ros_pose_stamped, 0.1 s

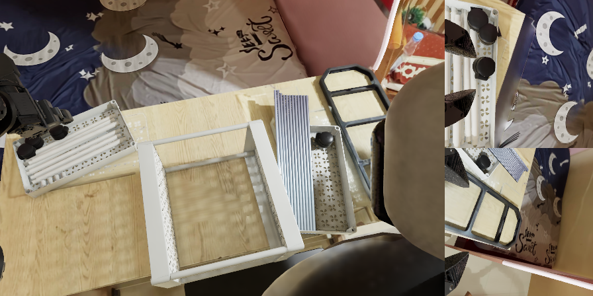R 367 -444 192, 73 32 -60, 37 -93 -4, 92. L 577 507 82, 44 14 -89, 31 -95 0, 48. Camera 82 159 767, 44 -10 -89, -21 -98 0
right_pose: {position: {x: 0.3672, y: -0.4442, z: 0.1916}, orientation: {x: -0.880, y: -0.161, z: -0.435, w: 0.101}}
right_gripper: {position: 0.0924}
left_pose: {position: {x: 0.5771, y: 0.5071, z: 0.0823}, orientation: {x: -0.959, y: -0.154, z: -0.233, w: 0.037}}
left_gripper: {position: 0.0475}

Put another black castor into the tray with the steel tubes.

left_pose: {position: {x: 0.5764, y: 0.5156, z: 0.0794}, orientation: {x: -0.961, y: -0.146, z: -0.233, w: 0.035}}
left_gripper: {position: 0.0481}
